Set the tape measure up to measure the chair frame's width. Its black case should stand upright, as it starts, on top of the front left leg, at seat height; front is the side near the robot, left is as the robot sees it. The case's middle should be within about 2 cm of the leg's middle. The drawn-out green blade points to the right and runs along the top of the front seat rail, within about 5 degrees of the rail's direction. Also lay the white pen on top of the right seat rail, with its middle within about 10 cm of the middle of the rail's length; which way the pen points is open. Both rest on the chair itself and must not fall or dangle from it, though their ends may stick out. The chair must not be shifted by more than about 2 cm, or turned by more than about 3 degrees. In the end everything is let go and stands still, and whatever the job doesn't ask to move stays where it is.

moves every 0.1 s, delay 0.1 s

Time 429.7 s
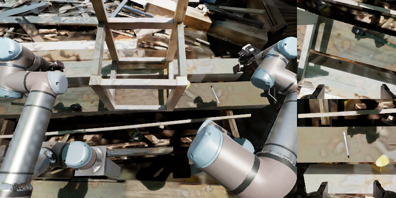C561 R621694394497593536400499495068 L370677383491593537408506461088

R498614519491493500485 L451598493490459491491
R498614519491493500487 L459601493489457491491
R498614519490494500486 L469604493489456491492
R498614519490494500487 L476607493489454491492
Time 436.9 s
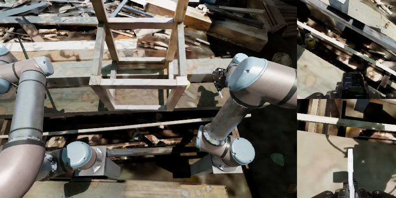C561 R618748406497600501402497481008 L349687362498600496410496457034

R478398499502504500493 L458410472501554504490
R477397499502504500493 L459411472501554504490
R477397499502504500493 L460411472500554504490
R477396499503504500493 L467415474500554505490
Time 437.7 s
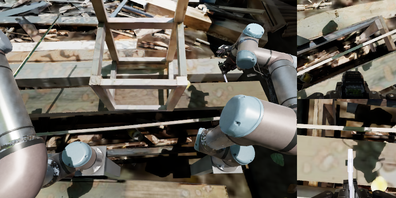C561 R608699406497600505401498488008 L335647351491600503411490544034

R476397498502504500493 L533453491498554506490
R473398499502505500493 L557466498498554506490
R469399499503505500493 L576476502498554506490
R460403500503505500493 L593485506498550506490
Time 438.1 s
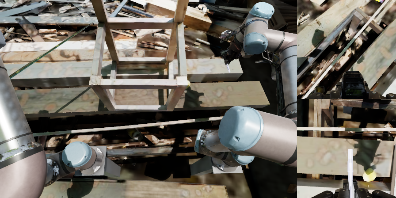C561 R602675405498600507400498491008 L344637350488599506439488579034

R453407501503505500493 L604492507498547506490
R440418503503504500493 L611499508498539505490
R430427504502504500493 L615503508498532504490
R419445506502504499493 L616506508499524503490
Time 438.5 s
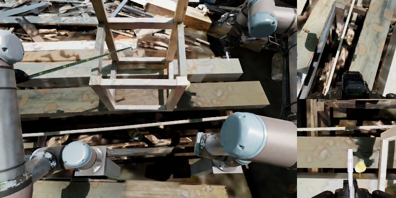C561 R587651406498599510400498496008 L373635354487599509476488596034

R410459507502504499493 L617508508499519503490
R404475508502504499493 L617509508500515502490
R399487508502503500493 L617509508500513502490
R400497509502503500493 L617510509500512502490
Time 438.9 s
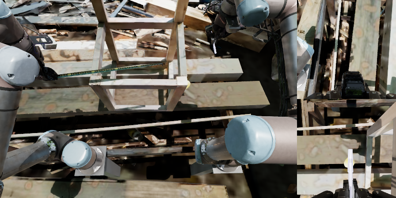C561 R568644407499599511400499499008 L398637357486599510488488599034

R402504509502503500493 L617511509500512502490
R418516509 L601521509500510502490
R434526509 L585530508500508502490
R455531508 L559535507500506501490
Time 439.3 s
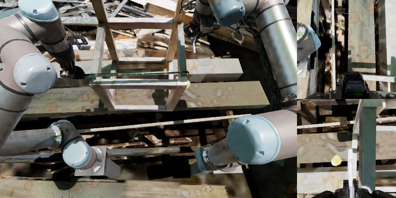C561 R544646408499599513400499501008 L426642361486598511499488599034

R472534507 L538538506500504501490
R485527504 L521529504
R492519503 L510520503
R496511501 L505511502
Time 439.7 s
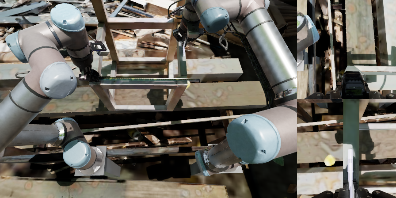C561 R539653409499599513400499501008 L433650362485598511501489599034

R498506501 L502505501
R499503500 L501502500
R500502500
hold
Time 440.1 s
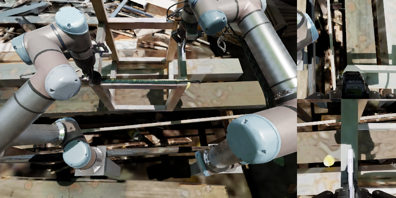C561 R539654409499599513400499501008 L434651363485598512501489599034

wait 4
R501502503 L500502502
R501504505 L500504503
R501505505 L500505503
R501506504 L500506503
R501505503500500500517 L500505502500501500524
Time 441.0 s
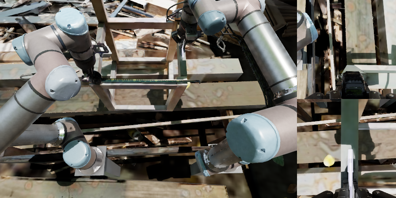C561 R539655410499599513400499501008 L434651363486598512501488599034

R501504502500500500517 L500504501500501500524
R501502501500500500517 L500502501500500500524
R501501500500500500517 L500501500500500500524
R500494499500500500509 L500494500500500500518
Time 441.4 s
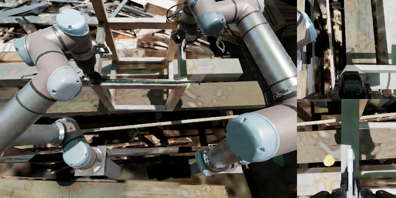C561 R539656411499599513400499501025 L434652363486598512502488599055

R500488499 L500488499
R500471496 L501472497
R500456495 L501457495
R500446493 L502447494
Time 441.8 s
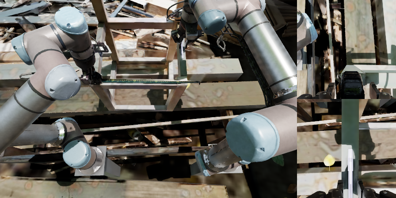C561 R539650410499599513400499501025 L434647363486598512502488599058

R500441492 L502441493
R500447493 L502448493
R500456494 L502456494
R500469496 L501471496
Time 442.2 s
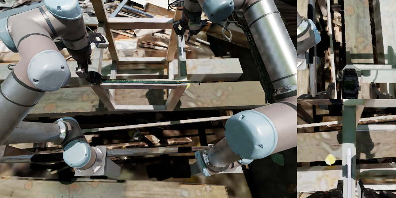C561 R539639409499599513400499501025 L434635361486598512502488599058

R500481497 L501482497
R500489498 L501490498
R500494499 L500495499
R500497499 L500498499
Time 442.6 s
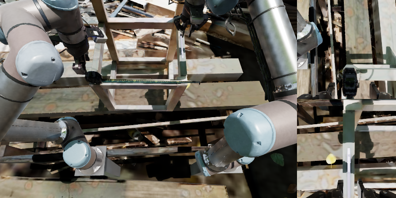C561 R540635408499599513400499501025 L434631361486598512502488599058

L500499500
hold
hold
hold
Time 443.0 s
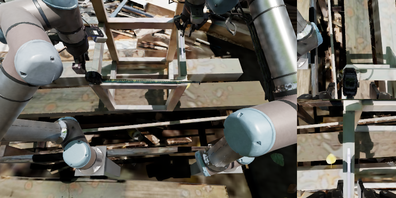C561 R540634408499599513400499501025 L434630361486598512502488599058

hold
hold
hold
hold
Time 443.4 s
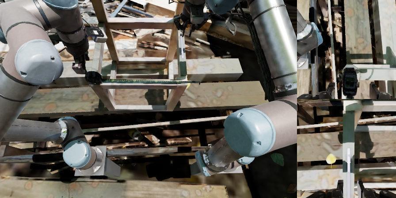C561 R540634408499599513400499501025 L434630361486598512502488599058

hold
hold
hold
hold
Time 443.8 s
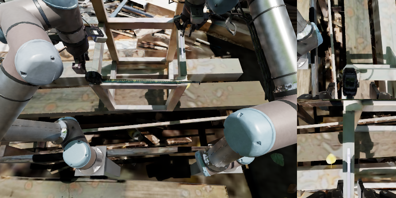C561 R540634408499599513400499501025 L434630361486598512502488599058

hold
hold
hold
hold
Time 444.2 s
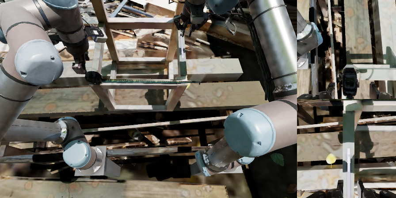C561 R540634408499599513400499501025 L434630361486598512502488599058

done
